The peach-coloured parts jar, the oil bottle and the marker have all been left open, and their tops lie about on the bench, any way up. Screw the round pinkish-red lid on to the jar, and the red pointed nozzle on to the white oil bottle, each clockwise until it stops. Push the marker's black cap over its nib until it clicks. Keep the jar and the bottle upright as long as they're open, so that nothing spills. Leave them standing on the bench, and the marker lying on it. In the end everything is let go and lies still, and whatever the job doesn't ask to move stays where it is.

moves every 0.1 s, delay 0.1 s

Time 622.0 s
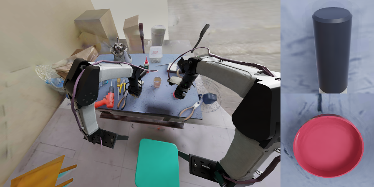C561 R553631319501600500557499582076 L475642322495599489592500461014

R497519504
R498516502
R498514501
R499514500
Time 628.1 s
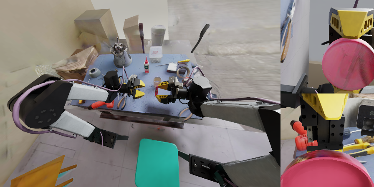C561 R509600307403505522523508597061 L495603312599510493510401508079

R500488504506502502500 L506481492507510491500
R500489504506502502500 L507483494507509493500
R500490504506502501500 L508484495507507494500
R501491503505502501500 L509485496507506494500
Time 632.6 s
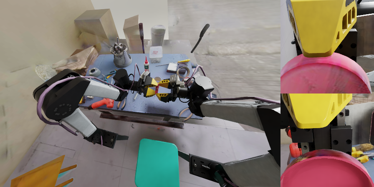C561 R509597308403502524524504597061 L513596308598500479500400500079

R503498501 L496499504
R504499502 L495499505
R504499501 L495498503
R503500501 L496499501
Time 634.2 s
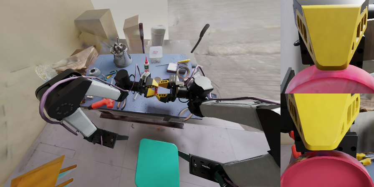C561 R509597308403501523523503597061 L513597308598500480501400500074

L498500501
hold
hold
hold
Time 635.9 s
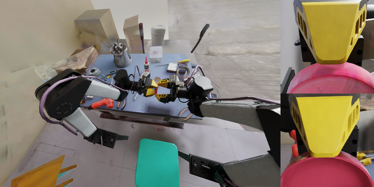C561 R509597308403502523523504597071 L512597308598500480501400500061

hold
hold
hold
R506498498 L494500502500500501500
R512498497 L488500504500499502500
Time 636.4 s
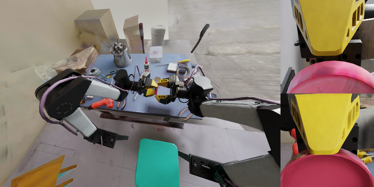C561 R509597308403502523523504597077 L512597308598500480501400500061

R519499495501501500500 L486501506500498505500
R523501492500502500500 L489502505500498507500
R517507495500509500500 L492505506499498512500
R511511500500515500500 L493509507498498516500
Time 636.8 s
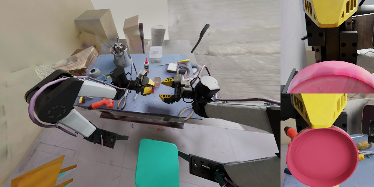C561 R515596308404502527527504596077 L508596310598504482504400499061

R504514507501521500500 L493510512498496521500
R501513514501526501500 L492513514498494525500
R498511516502528501500 L491518514496493528500
R498512518502530502500 L488523512495492531500
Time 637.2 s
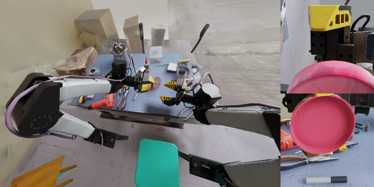C561 R517600308409503541541504591077 L506595314597517485517401497061

R501515520501531502500 L486525510494492532500
R503518522500532502500 L485523509495492533500
R505520522499533502500 L485521509495492533500
R506518521499534502500 L485521510495492533500
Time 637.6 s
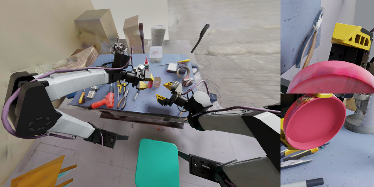C561 R515604313424501565565501576077 L504598320589544494545410501061

R508518519500534502500 L484525510494491533500
R509518518500534502500 L485528508493492534500
R511519518500534502500 L484527506493492534500
R510516519500534503500 L484524507494492534500
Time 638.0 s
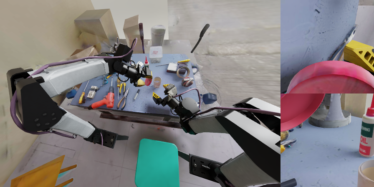C561 R514609317442502581581501558077 L501599325577564500564423506061

R510512519502534503500 L482522507495492533500
R511512518502534504500 L481522508495491534500
R511515515501534503500 L480522507494491534500
R512517514500534503500 L480521507494490534500
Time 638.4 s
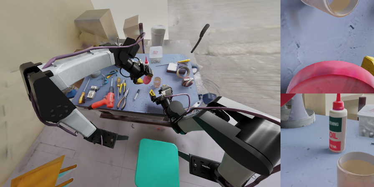C561 R513614323470501595595501530077 L499603330554584505583446511061

R512517511500531503500 L479520505494490533500
R512518508499527502500 L478519503494490531500
R512519504498522501500 L479517500494491527500
R510517500498515500500 L480515499494492525500
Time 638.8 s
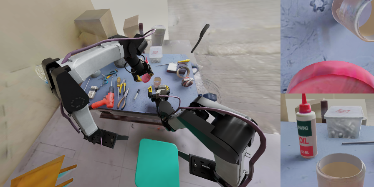C561 R514615327493498600600503507077 L497605335534594507592465517061

R507515498497509499500 L481513498494492523500
R504514497497505499500 L483512498495493522500
R501513497497503499500 L483513497495493521500
R499513497498502499500 L483512497495493521500
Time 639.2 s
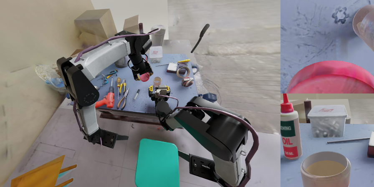C561 R517616328505498600600503495077 L495607338516598508596482523061

R499512497 L485511495495495517500
R498511497 L487510493495496514500
R499506498 L488509490495497511500
L490508491496497509500
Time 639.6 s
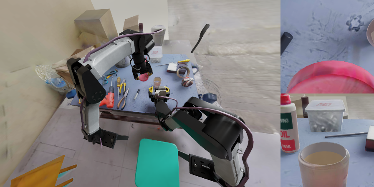C561 R517619327506500600600501494077 L493608339507600507596492527061

L492508492496498508500
L493508493496498507500
L494507494497498506500
L495505496498499504500
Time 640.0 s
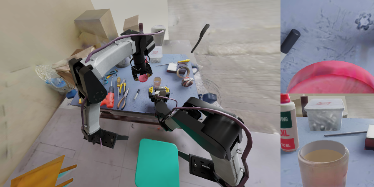C561 R517620327507500600600502493077 L492609337502600505596496528061

L497502497
L498501499
hold
hold
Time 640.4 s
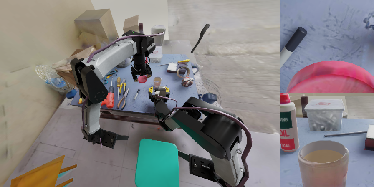C561 R517620327507500600600502493077 L491609337500600504596499529061

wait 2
R499506508
R500511516
R501518525
R503520529
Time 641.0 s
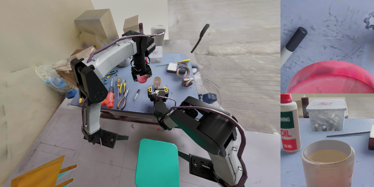C561 R516621329506499600600503494077 L491609337500600504596499529061

R504516525
R503513522
R501511519
R501512518
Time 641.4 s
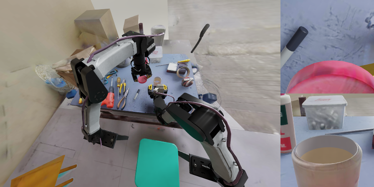C561 R516626337508498600600504492077 L491610336499600503596500529061

R502512515498499498500
R503511513497499498500
R502508512497499498500
R503506512497499498500
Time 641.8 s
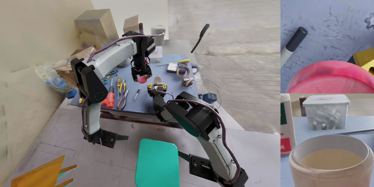C561 R516627341507498600600504493077 L491610337499600503596500529061

R504506512498499498500
R504508512497499498500
R504508510497499498500
R503508508497499498500
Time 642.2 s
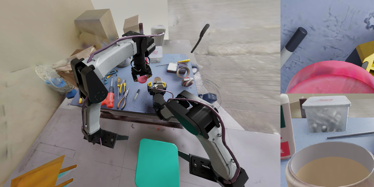C561 R516627344507497600600504493077 L491610337499600504596499529061

R503507505497499498500
R503507504497499498500
R503507503497499498500
R504506503
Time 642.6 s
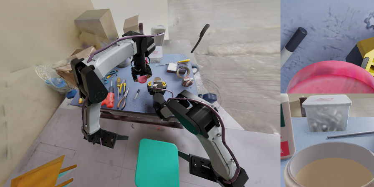C561 R516628345507498600600504493077 L491610337499600504596499529061

R504505503
R502503501
hold
hold
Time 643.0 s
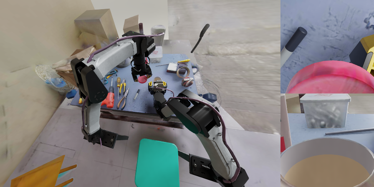C561 R517629346507500600600502493077 L491610337500600504596499529061

hold
hold
R500500499500500500465
R500500499500500500465
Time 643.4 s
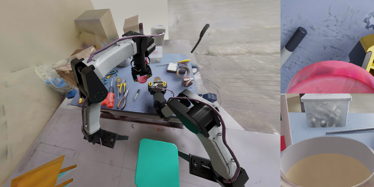C561 R517629346506500600600502494077 L491610337500600503596499529061

R500500499500500500480
R500500499500500500486
R500500499500500500486
R500500499500500500486
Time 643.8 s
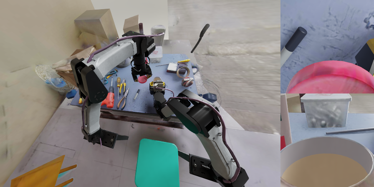C561 R517629346506500600600502494057 L491610337500600503596499529061

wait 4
R501491500 L500491499
R501482500 L500483499
R492479491500505500490 L498480493
R483475482501510501490 L496483486499499500500
R477478477503514502490 L500502476498497502500
R475481474504516502490 L508510472499495501500
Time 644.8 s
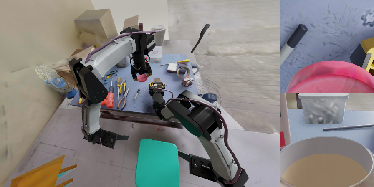C561 R515629342510503599600500490057 L490607335499600503596500529061

R486485484505515503490 L524510485501494499500
R499492494504513503490 L536509502504493497500
R505501499503510502490 L536508513504493496500
R507506501502508501490 L531513516502493498500
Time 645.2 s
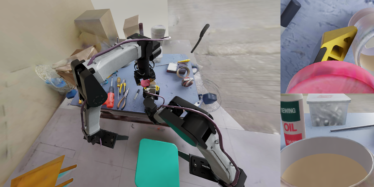C561 R507626336517500599599502483057 L495610329498600502596501529061

R504505501502505501490 L524515512500494500500
R502499502503504502490 L519510508500495501500
R502498502503503501490 L514508504499496501500
R501498502502503501490 L510507502498497502500
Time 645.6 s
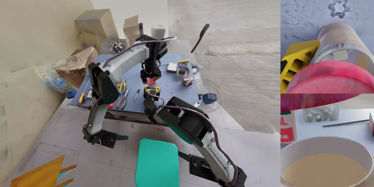C561 R509629336521500598598501479057 L504614334501600505594497533061

R501498502 L507508502498497502500
R501498502 L505510500498497503500
R501498503 L503512497498498503500
R501498502 L503511496498498502500
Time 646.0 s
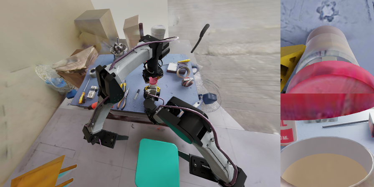C561 R509629336522500598598502478057 L508615336501600505594497535061

R500498502 L502511496
R500498501 L501513496
R500498501 L501511497
L503503499
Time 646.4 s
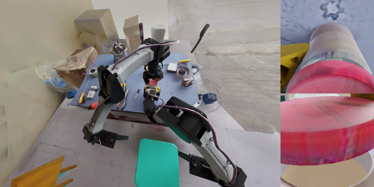C561 R509629336523499597597502477057 L508618335499600503594500535061

L504496501502498498500
L504495501
L503495500
L502495499
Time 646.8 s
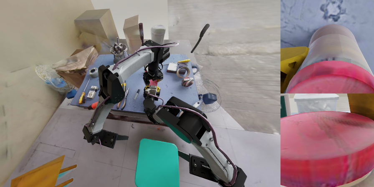C561 R509629336524499597597502476057 L508620335498600502594501535061

L502495499
L501495500
L501493500
L501493501
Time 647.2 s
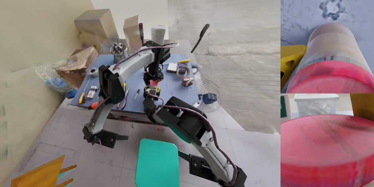C561 R509629336524499597597502476057 L508621335499600502593501536061

L500494501
L500496501
L500498501
hold
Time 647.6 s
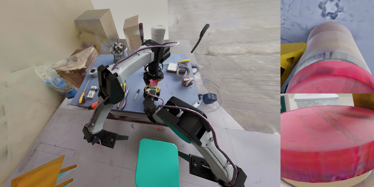C561 R509629336524499597597502476057 L508619335499600503593500537061

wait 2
L500502500500500503500
L500505500500500505500
L499511500500500505500
L495525497497500508500
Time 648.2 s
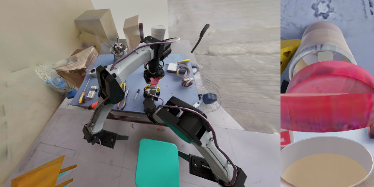C561 R509629336524499597597502476057 L509615336502600506593496536061

L492535496495500509500
L493535498496500507500
L494535498496500507500
L497531500498500505500
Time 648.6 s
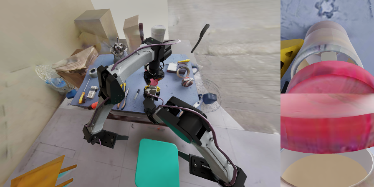C561 R509629336524499597597502476057 L509618335499600505593499536061

L499522502499500503500
L498520501499500503500
L498517501499519504500
L498515500498537504500
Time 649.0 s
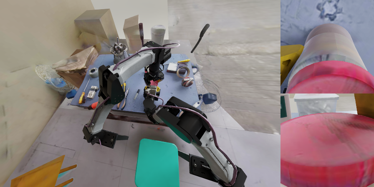C561 R509629336524499597597502476057 L509621335498600504594500535061

L497514500498553505500
L497514500498562505500
L497514500498566505500
L498514500498568505500
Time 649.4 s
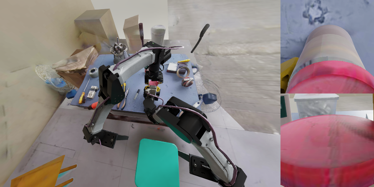C561 R509629336524499597597502476057 L509621335499600505600501491061

L498514500498551505500
L498514500498534504500
L498514500498518501516
L498514500498510499516
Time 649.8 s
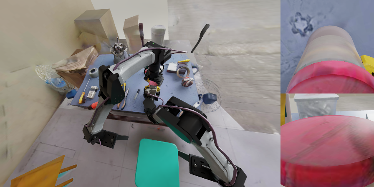C561 R509629336524499597597502476057 L509621335501600505586502448063

L498511500498505499510
L501502501
L502497503501481497500
L502497503501460497500
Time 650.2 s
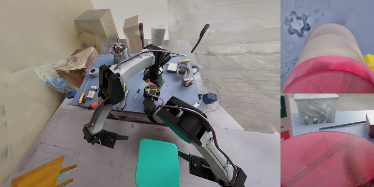C561 R509629336524499597597502476057 L508624334499600503583502445076

L501499503500443497500
L501501502499434498500
L500503502499430498500
L500503502499428498500
